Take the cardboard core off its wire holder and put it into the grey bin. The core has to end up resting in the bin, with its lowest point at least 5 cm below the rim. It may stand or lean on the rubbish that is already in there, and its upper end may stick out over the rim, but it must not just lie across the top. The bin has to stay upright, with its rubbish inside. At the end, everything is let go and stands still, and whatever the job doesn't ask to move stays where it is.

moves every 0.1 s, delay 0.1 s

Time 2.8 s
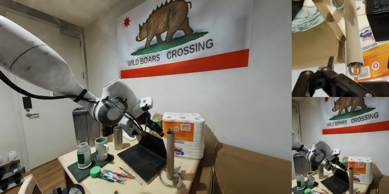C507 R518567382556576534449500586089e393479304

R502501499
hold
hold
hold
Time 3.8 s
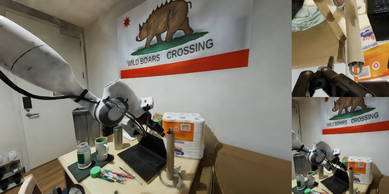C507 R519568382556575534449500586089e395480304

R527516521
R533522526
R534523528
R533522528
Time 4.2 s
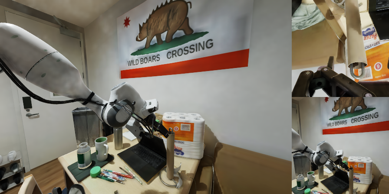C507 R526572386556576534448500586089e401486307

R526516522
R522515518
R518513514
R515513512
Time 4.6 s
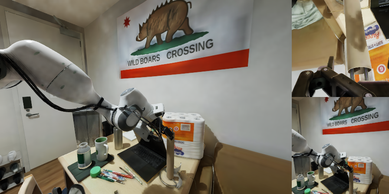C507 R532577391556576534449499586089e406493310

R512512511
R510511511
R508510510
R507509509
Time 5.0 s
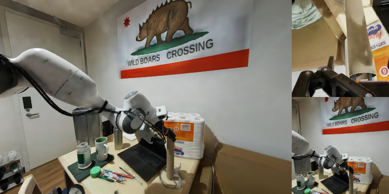C507 R536581393556575535449499586089e409497312

R507508508
R507508508
R505506507
R503504506
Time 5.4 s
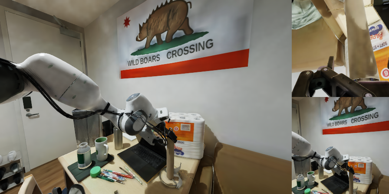C507 R537583394556575535449499586089e411500313

R501502505
R500501505
R500500504
R500500502
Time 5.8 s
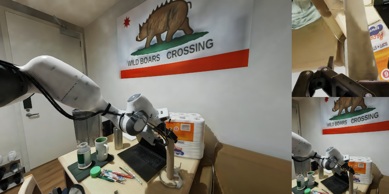C507 R538583395556576534448499586089e411501314

hold
hold
R500501498
hold
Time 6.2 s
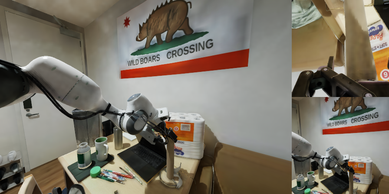C507 R538583396556576533448501586089e411501315

hold
hold
hold
R499500500501500500460
R499500500500500500460
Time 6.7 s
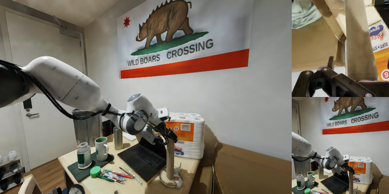C507 R538584395556576533449500586087e411501315

R499500500500500500460
R499499500500500500460
R499499500500500500460
R499499500500500500460
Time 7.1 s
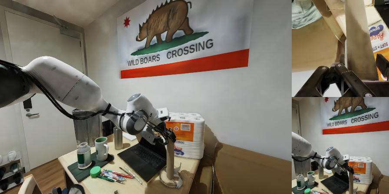C507 R538584395556576533449500586052e411501315

R499478500500499500460
R499457500500499500460
R499434500500499500460
R497419498500499501460
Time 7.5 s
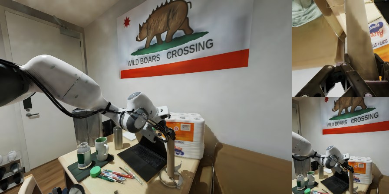C507 R539577396557575534449500586043e410499314

R495412496
R494412495
R494415495
R494418497
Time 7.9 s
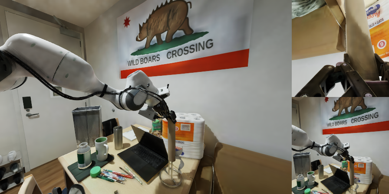C507 R539553396558575533450500587043e406493311

R494420497
R494421498500497501490
R494421498501497500490
R494420498501497499490
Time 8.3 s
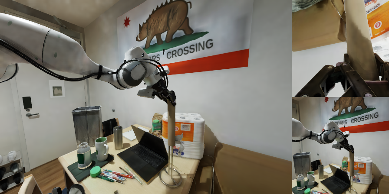C507 R538529395558575532451501587043e402488309

R493420498502497499490
R492420498502497499490
R493444500502496500490
R495468502501496500490
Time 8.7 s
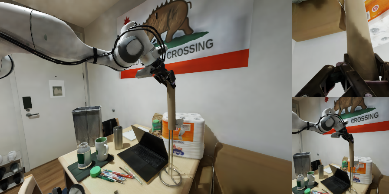C507 R537502393560573533451501587043e400486309

R498489504500496501490
R499500505500496501490
R500502505500496501490
R500501505500496501490
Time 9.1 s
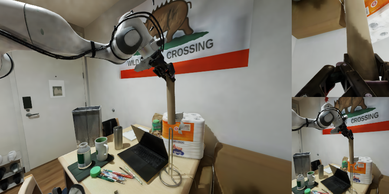C507 R536499393560573533451501587043e400486309

R500500504500497500490
R500499503
hold
hold
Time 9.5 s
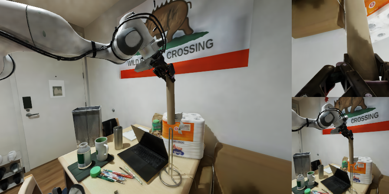C507 R536500394559573535449501586043e401487309

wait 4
R497500504e499499500
R487500516500499501490e496499504
R472499535500497502490e491497510
R452499556499496502490e484496517
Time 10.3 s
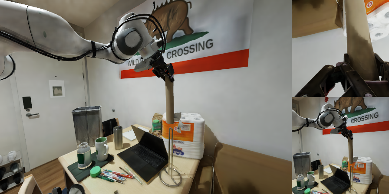C507 R534499397558573536447500585043e400487311

R431497576498495503490e477494523
R410495590497494503490e469491528
R391492594496495502490e461489529
R420492561496498501490e469489519
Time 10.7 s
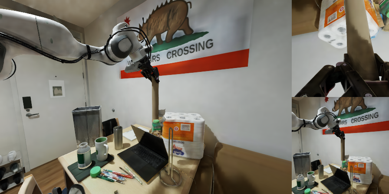C507 R509499426550575542438498578043e394487318

R410491559496498500490e464487517
R397490558496498500490e459486515
R369490567495497500490e450485517
R396492547496499499490e459486511
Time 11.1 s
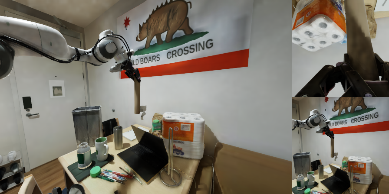C507 R482498446545577545432497573043e386485325

R383489544496498498490e454485508
R374488536496498498490e452484503
R351487534497498498490e445483501
R388489520498500497490e457485497
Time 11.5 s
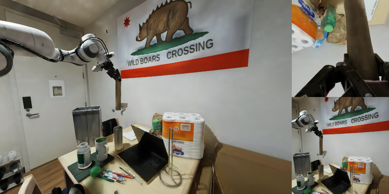C507 R441495466541579546426498567043e373483330

R382488512498500497490e455484493
R380487503499499496490e455484488
R365486498500499496490e451483484
R400489492500500496490e463485484
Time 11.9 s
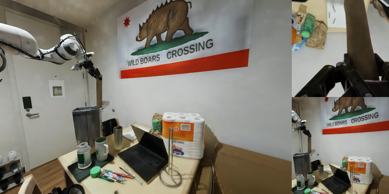C507 R398491475537579548422499562043e359481332

R400488485501501496490e464485481
R406487479501501496490e467485478
R400486474502501497490e467486476
R398485470503500497490e467486474
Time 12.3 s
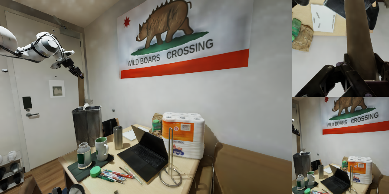C507 R356487474535579550418500557043e345479329

R410486468503501497490e472486473
R432487468503502497490e479487474
R456490473503503497490e487488477
R480493480503504497490e494490481
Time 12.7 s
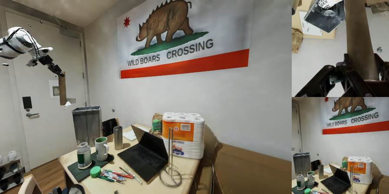C507 R325484466534578553416499554043e337477325

R499496487503504497490e499491485
R510498491502504497490
R514499493502504498490
R513498493502504498490
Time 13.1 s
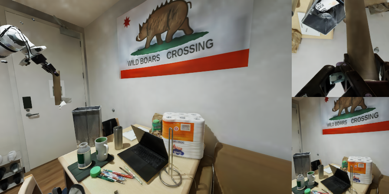C507 R322483465534577554416500554043e335477324

R511498493502504498490
R509498494502504498490
R507499494502503498490
R504502496
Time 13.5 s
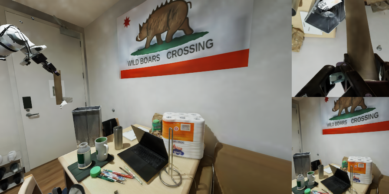C507 R325482464537576554418500557043e336476322

R502504498
R500504501
R500503503
R500501503
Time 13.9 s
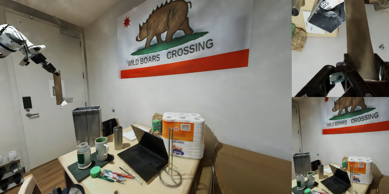C507 R325483462538576553418500557043e336475321

R499499503
R499498502
R499498501
R499498501
R499498501
R500498501
R500498501
hold
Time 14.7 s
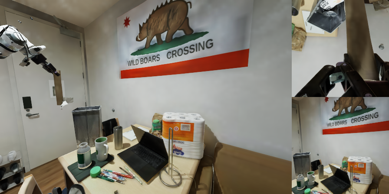C507 R325483463538575554418500557043e336475320

hold
hold
hold
hold
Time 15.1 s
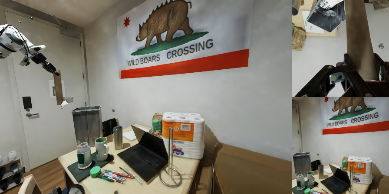C507 R325482463538575554418500557043e336475321

hold
R502502504497494495490
R505503508495488490490
R507505513494483485490
R509506518494481483490
R508510523493480482490
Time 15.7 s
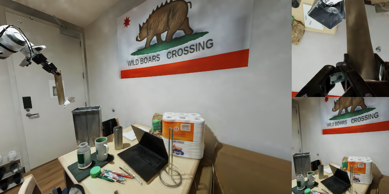C507 R326483465539574555412512546043e336475322

R507513527493480482490
R505518531492480482490
R504521534492480482490
R504527535491480481490
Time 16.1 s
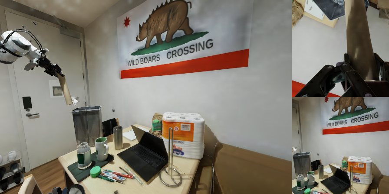C507 R328486471541571557409529530043e336477324

R504531536491480481490
R504537533491481482490
R505540529491482483490
R504532521493486487490
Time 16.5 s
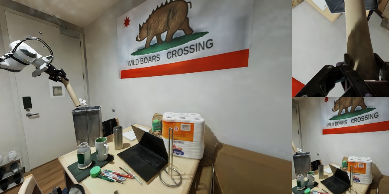C507 R329498480544568558413550507043e335481330

R505535516493486488490
R505538512492486489490
R505538508492487489490
R506543506492487489490
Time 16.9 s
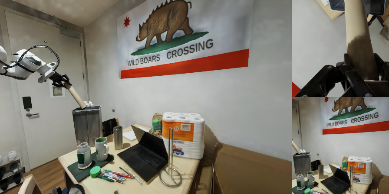C507 R331507485545567558419559495043e335484333

R506546505492487489490
R506548504491486490490
R507550503491486490490
R507550502491487490490
